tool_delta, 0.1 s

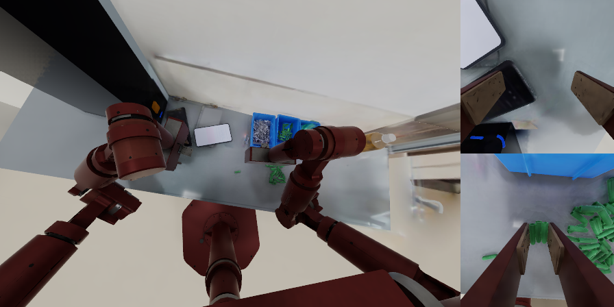R 160 502 64, -1 100 2, 100 1 -7, 18. L -138 485 91, 0 100 0, -28 0 -96, 74. Base. Head -8 80. Camera 531, 9 98 18, 100 -9 0

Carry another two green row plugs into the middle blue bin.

R514517473502509503493 B500500500
